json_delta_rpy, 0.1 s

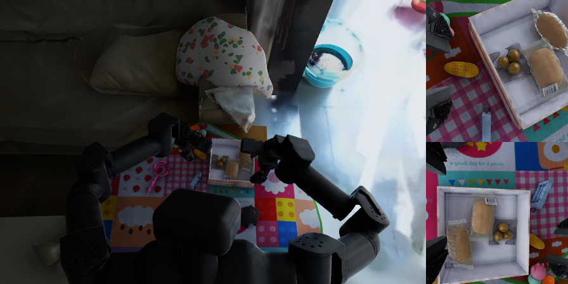R 419 -174 124, 3 36 -93, 100 -7 0, 82. L 521 41 72, 9 -25 -96, -85 49 -20, 48. Camera -39 -16 1307, 44 -1 -90, 1 -100 1

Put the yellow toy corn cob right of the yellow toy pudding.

{"left": {"position": {"x": 1.1, "y": -3.7, "z": -11.8}, "grip": 0.58}}
